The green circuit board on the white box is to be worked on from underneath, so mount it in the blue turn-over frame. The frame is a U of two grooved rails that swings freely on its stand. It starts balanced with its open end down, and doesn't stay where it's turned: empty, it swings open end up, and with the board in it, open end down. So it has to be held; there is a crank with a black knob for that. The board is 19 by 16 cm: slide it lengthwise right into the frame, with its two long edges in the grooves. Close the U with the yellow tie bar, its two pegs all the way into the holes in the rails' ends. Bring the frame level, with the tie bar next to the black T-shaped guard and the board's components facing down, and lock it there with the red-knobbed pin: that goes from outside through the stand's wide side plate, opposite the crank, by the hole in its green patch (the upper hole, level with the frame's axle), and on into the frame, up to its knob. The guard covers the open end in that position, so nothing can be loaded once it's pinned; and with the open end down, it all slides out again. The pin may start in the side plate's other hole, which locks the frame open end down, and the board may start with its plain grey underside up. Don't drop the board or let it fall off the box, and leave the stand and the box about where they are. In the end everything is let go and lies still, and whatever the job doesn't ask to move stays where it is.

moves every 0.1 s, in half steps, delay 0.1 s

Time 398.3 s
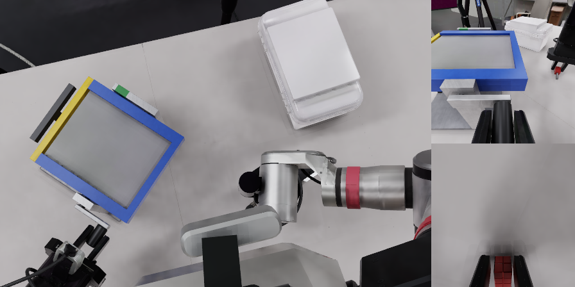C580 R525795273503600501554499416020e581703265 L442757255552537577583500444022e432694161

R498502498500500500482
R498502498500500500482
R498502498500498500482
R500486498
R500472498
R480444526506490511490
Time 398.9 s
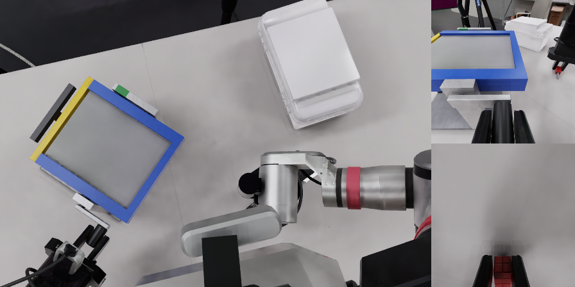C580 R525793273503600501554499416018e582702266 L442757255552537577583500444022e432694161

R458424554511480523490
R450416563513476527490
R452418559511476527490
R452418561513476527490
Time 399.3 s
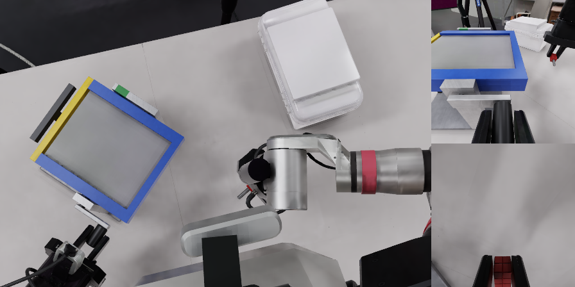C580 R517778282487599506565513425018e586696271 L442757255552537577583500444022e432694161

R452416561513476525490
R472450537507488514490
R491486512
R500500498
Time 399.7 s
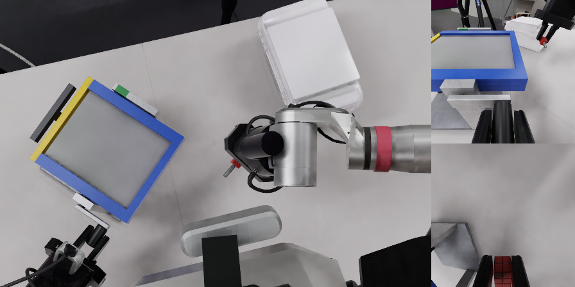C580 R510765291473596510571527435018e589689276 L442757255552537577583500444022e432694161

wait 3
R497500503e498500502
R493504515500498500490e490502506
R483508531e479504512
R470508545502496500490e468506518
R461508557504494501490e458508522
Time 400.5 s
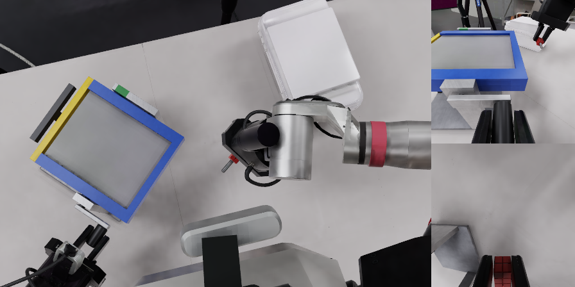C580 R508767295473596510572527436018e586690278 L442757255552537577583500444022e432694161

R455506566503494503490e450506524
R448504571503496503490e443504527
R441500575503496503490e435502527
R434496576503494505490e429500526
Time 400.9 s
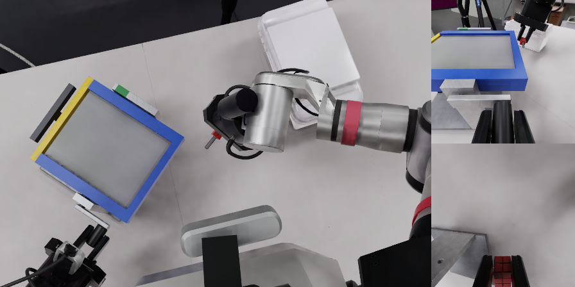C580 R499769309472595511574529440018e576691282 L442757255552537577583500444022e432694161

R433490575503494507490e425494525
R429486571500494508490e424490522
R429480564502496509490e422486520
R430476559502496509490e423482516
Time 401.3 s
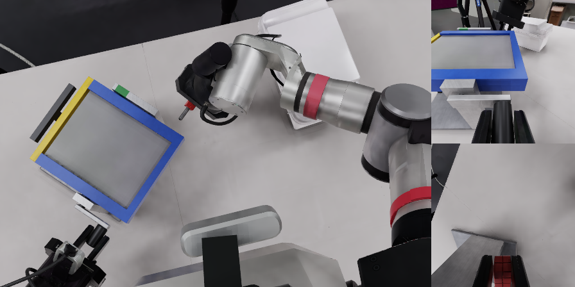C580 R485767324467594510576533444018e560689287 L442757255552537577583500444022e432694161

R432476551502494509490e424480512
R437474544503496507490e427480507
R441474536503496507490e434478504
R447474529502496509490e442478502
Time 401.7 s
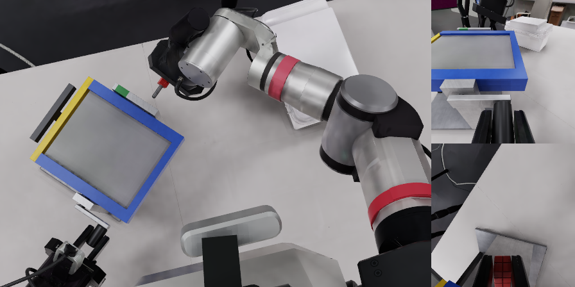C580 R472763334462592510576538447018e545686289 L442757255552537577583500444022e432694161

R457478521503498507490e451480500
R466482515e460484497
R475486511502498502490e468488497
R484490507e482492498
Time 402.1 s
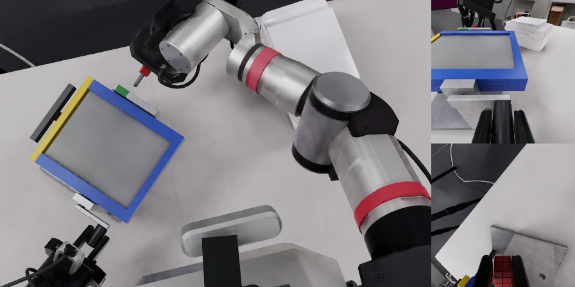C580 R464759338458590511575541449018e536682289 L442757255552537577583500444022e432694161

R491494502e494496501
R494496499
R496498499
hold
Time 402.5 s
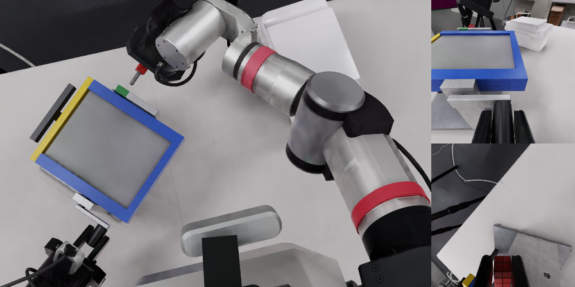C580 R463758338457590511575542449018e534681289 L442757255552537577583500444022e432694161

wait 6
R495500493
R491498486502500500490
R496500491
R500502492
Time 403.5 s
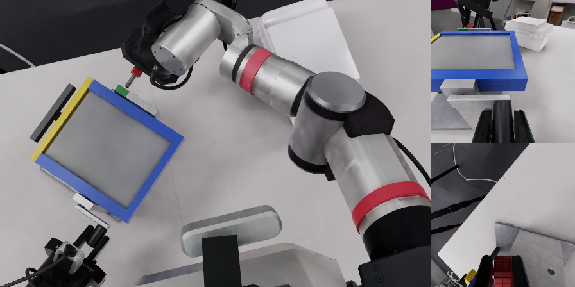C580 R461757337457589511575543450018e534682289 L442757255552537577583500444022e432694161

R496502489
R497504487
R496504489
R494502489
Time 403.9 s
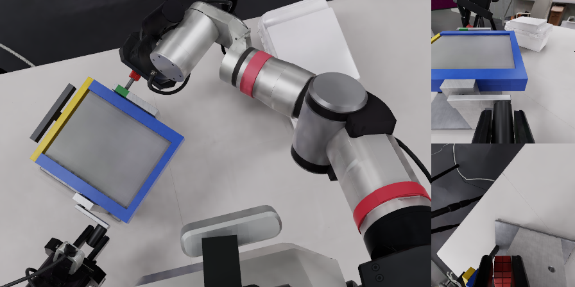C580 R460758335457590512575543450018e535682289 L442757255552537577583500444022e432694161

R494502489
R494500489
R496500489
R496502491
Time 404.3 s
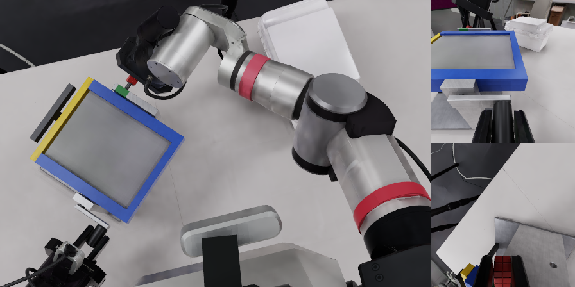C580 R458758332457590512575543450018e536683289 L442757255552537577583500444022e432694161

R497502493
R497502493
R497502493
R497502493
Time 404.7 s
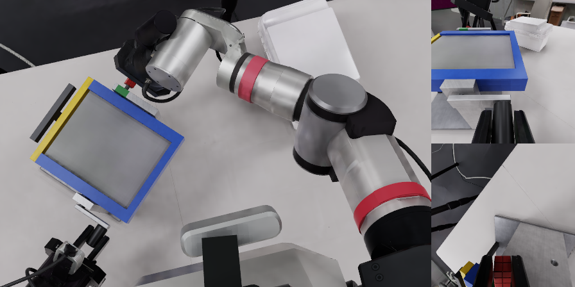C580 R458758331457590512575543450018e536683289 L442757255552537577583500444022e432694161

R497502493e501492504
R497502493e501492504
R500498498
R498500498
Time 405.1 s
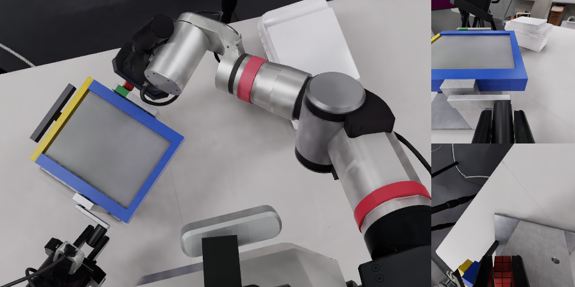C580 R457758330457590511575543450018e536682289 L442757255552537577583500444022e432694161

R498500498
R499500496
R497500493
R497500495
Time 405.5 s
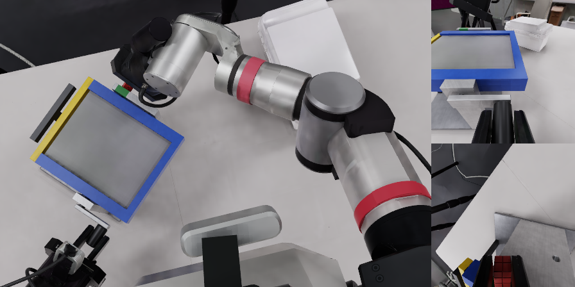C580 R456758329457590512575543450018e536682289 L442757255552537577583500444022e432694161

R497500493
R497500493
R497500493
R497500493
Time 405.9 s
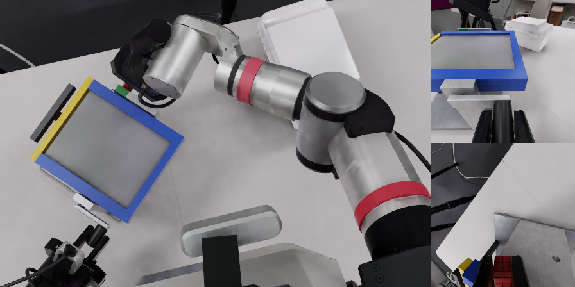C580 R456758329457590512575543450018e536682289 L442757255552537577583500444022e432694161

R497500493
R497500493
R497502493
R497502493
R497502493
R497502493
R497502493498498500537 L500500500500500500529
R497502493498498500537 L500500500500500500529
R500500500500500500529 L500498500500500500522
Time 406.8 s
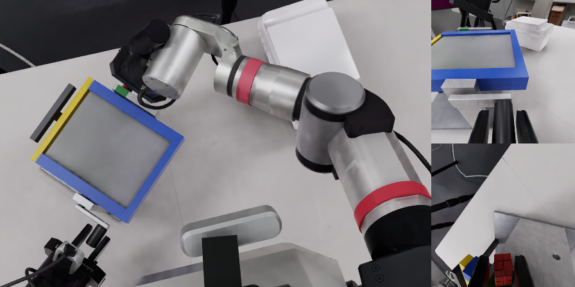C580 R455758328457590511576543450035e536682289 L441758255552537577583500444036e432694161

R505500505500502500509
R505500505
hold
hold
